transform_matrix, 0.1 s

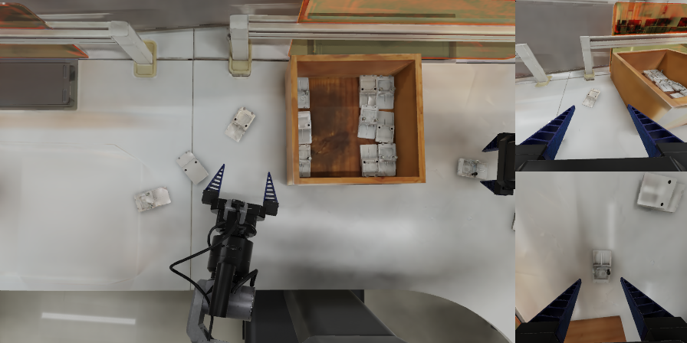R 361 -380 64, -1 -9 -100, -100 8 0, 76. L 342 215 120, 95 -16 -27, -17 -99 0, 103. Camera 303 204 952, 5 -2 -100, 0 -100 2
right matrix: -0.085 -0.996 -0.007 0.361 -0.993 0.085 -0.088 -0.380 0.088 0.000 -0.996 0.064; gripper: 0.076
left matrix: 0.268 -0.170 0.948 0.342 -0.044 -0.985 -0.164 0.215 0.962 0.003 -0.272 0.120; gripper: 0.103

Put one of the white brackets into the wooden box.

right matrix: -0.111 -0.994 -0.009 0.360 -0.991 0.111 -0.075 -0.382 0.076 0.001 -0.997 0.058
